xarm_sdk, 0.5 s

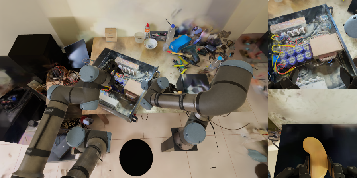R 319 -342 105, 0 -87 -50, 100 0 0, 40. L 308 109 317, 37 -27 -89, -68 -73 -7, 87. Camera -143 5 1075, 47 0 -88, -2 -100 -1
right.set_servo_cartesian([318.7, -342.2, 105.5, -179.7, 60.2, 90.5])
right.set_gripper_position(388)
left.set_servo_cartesian([308.0, 109.2, 317.2, -175.7, -27.0, -45.2])
left.set_gripper_position(848)

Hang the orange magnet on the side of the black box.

right.set_servo_cartesian([318.7, -349.0, 105.4, -179.9, 60.1, 90.3])
right.set_gripper_position(92)
left.set_servo_cartesian([307.9, 109.3, 317.2, -175.7, -27.0, -45.3])
left.set_gripper_position(849)
